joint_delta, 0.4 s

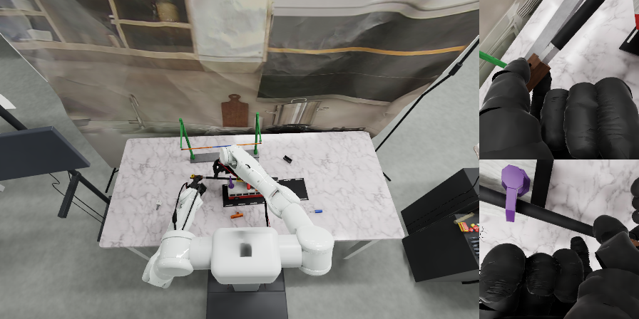R joints -37 -98 41 -57 -47 30 68, 470 147 162, -54 56 -63, -71 10 70, 24, tips 3 -145 197, -7 -164 187, -12 -132 120, 20 -127 119, 24 -145 107. L joints 97 -62 -78 -114 -84 23 66, 475 241 137, 100 -7 2, 2 -1 -100, 13, tips -6 147 204, -3 161 189, -15 134 118, 3 130 110, 11 131 104. Camera -185 2 1382, 52 1 -85, -2 -100 -2

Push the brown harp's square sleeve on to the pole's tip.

R483502495500498489477499r500500500 L500500500500500500500487t500500500i500500500r500500500
